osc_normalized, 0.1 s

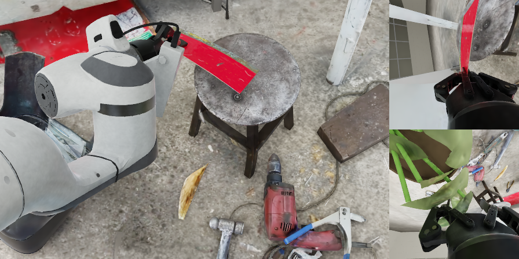R 346 -355 396, 47 3 -88, -1 100 3, 88. L 654 133 355, 76 -40 -52, -49 18 -85, 6. Camera 124 -22 1102, 42 10 -90, 23 -97 0

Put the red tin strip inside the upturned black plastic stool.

[0.000, 0.000, 0.000, 0.000, 0.000, 0.000, -1.00, 0.000, 0.000, -0.002, 0.000, 0.000, 0.000, 0.99]
